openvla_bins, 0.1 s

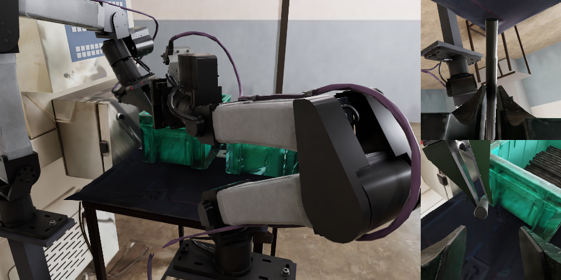R -93 -62 713, -42 -28 86, 91 -16 39, 50. L -132 -67 766, 45 87 17, 73 -47 49, 10. Camera 424, -1 -93 -37

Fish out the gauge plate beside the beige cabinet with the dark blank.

127 128 129 128 128 128 147 128 128 128 128 128 128 0
